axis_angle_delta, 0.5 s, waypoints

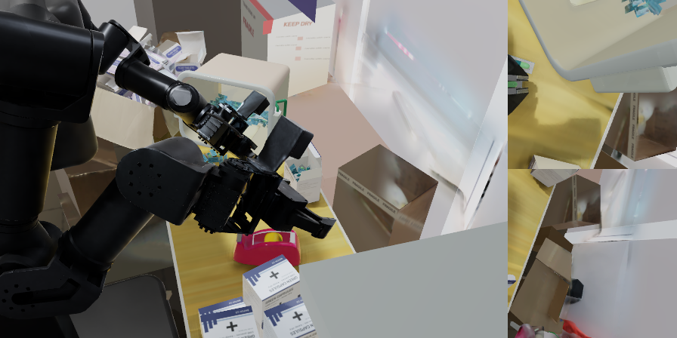R 356 -332 296, 78 20 -59, 26 -97 1, 107. L 417 99 44, 51 19 -84, 35 -94 -1, 6. Camera 55 -836 877, 27 71 -65, 93 -36 0

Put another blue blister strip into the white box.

left position: 0.4 0.1 1.1; rotation: -0.48 -0.88 0.00 0.9; gripper: 0.1
